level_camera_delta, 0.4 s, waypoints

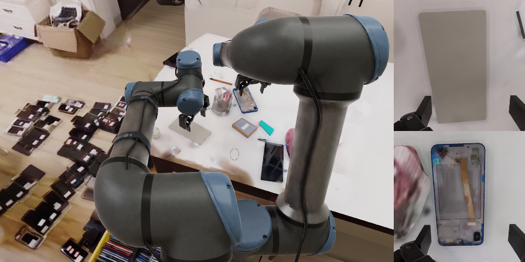R 230 756 807, 0 100 -1, 98 0 17, 88. L -8 766 648, 6 100 4, 64 -7 77, 87. Camera 818, 0 78 62, 100 1 0

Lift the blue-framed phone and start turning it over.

R500500500500500500500 L498454546539529485501
